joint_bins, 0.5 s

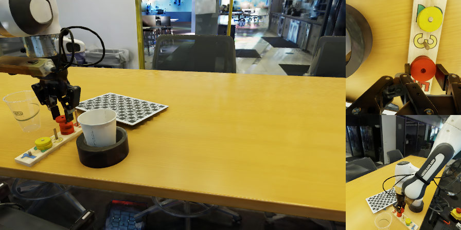R joints -3 2 21 -151 -4 153 17, 408 135 68, -1 -1 -100, -7 100 -1, 37. Camera -8 -364 349, 83 34 -44, 38 -93 -1

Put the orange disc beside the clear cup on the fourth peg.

127 128 129 128 128 128 128 1
